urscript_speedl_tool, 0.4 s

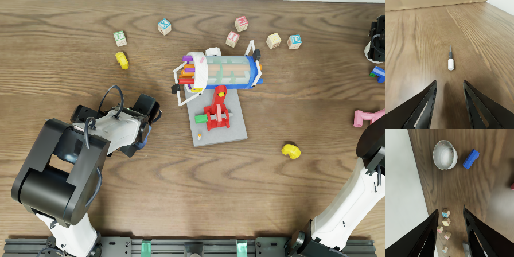R 487 696 463, 9 91 41, -3 42 -91, 44. L -248 816 260, -78 57 25, 31 1 95, 48. Camera 856, 3 95 32, 100 -4 0

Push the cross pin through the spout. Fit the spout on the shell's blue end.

speedl(in_tool([0.236, 0.088, 0.048, -0.11, -0.15, 0.95]), a=5) # right
rq_move(144) # right
speedl(in_tool([-0.001, 0.001, 0.000, 0.01, 0.00, 0.00]), a=5) # left
rq_move(132) # left
